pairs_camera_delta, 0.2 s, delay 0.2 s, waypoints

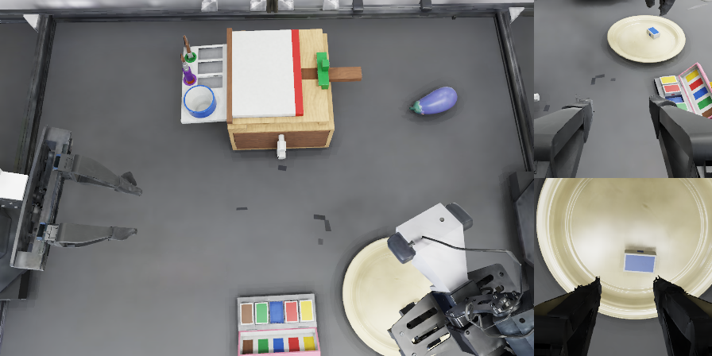R 207 170 567, -6 20 98, 88 -45 14, 36. L -154 35 477, 95 16 27, -8 95 -29, 40. Camera 679, -1 -30 -95

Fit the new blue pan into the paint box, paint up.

R: position x=+9 y=+10 z=+22 rotation rx=+1.0 ry=+0.5 rz=+1.7 grip=-1 | L: rotation rx=-0.1 ry=-0.2 rz=+0.0 grip=+1
